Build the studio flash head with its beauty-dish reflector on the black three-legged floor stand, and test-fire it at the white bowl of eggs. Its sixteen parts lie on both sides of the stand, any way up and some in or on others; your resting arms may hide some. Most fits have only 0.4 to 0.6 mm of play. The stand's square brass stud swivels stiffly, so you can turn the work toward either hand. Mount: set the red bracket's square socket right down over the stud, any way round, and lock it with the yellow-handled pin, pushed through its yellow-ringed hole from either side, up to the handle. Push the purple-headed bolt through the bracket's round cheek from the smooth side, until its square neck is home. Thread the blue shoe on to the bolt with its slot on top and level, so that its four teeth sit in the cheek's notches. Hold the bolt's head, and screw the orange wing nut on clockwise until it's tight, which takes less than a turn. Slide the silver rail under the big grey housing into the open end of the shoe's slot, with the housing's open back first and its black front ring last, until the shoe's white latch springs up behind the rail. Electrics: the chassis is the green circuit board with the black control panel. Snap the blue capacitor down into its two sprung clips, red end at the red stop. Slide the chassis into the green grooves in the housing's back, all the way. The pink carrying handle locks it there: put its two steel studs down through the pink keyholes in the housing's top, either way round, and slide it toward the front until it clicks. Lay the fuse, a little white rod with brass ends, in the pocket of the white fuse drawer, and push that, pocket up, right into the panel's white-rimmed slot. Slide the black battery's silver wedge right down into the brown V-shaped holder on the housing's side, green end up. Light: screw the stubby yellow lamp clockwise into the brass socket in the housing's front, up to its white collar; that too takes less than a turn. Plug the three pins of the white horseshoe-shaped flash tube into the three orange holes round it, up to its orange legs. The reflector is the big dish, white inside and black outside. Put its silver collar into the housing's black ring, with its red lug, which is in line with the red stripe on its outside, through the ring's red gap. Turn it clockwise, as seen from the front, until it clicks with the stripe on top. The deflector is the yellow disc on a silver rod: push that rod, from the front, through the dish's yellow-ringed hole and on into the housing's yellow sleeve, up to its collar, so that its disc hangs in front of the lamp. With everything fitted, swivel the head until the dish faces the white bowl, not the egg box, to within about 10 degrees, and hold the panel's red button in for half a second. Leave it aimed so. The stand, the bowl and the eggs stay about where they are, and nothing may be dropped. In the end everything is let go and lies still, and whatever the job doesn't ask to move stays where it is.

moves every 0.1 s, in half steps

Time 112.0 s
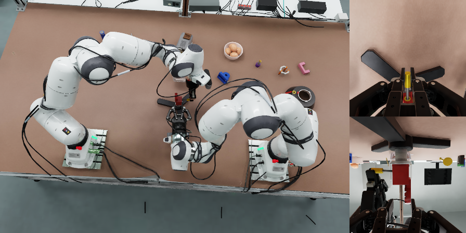C569 R507787379498503600400498498038e572687327 L527804390502596473507472404012e424684374

R477518533510492496500
R477520533508492498500
R477522531508492498500
R477524533506492498500
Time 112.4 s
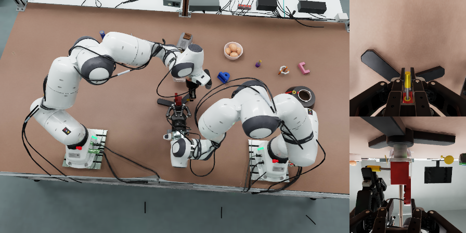C569 R507786383498501600400499498038e572687328 L527804390502596473507472404012e424684374

R477526525504492498500
R479526519504492498500
R478526511504494498500
R478524509504492498500
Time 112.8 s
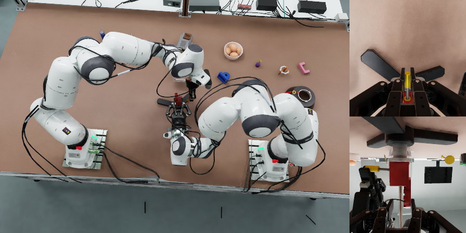C569 R507786385498501600400499498038e572687328 L527804390502596473507472404012e424684374

R478524507504492498462
R480526507504492500462
R484524507504494500463
R492522504504498500479
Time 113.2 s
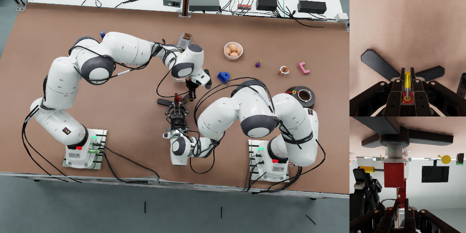C569 R504787385495499600400500495015e571688329 L527804390502596472507472404012e424684374

R498520504502500500485
R498520504500500500485
R498520504500500500485
R498520504
R498520504
R498520504
R498520504
R498520504
R498520504
R498520504
R498520504
R500530504498500500490
R500538504496500500490
R500546502494500500490
R502552502492500500490
R502556502492500500490
R502562502490500498490
R504568502488500498490
R504574500488500498490
R504574500488500498490
R504574500488500498490
R504574500488500498490
R504574500488500498490
R504574500488500498490
R504574500488500498490
R504574500488500498490
R504574500488500498490
R504574500488500498490 L496498498498502498490
R504574500488500498490 L490496494496504496490
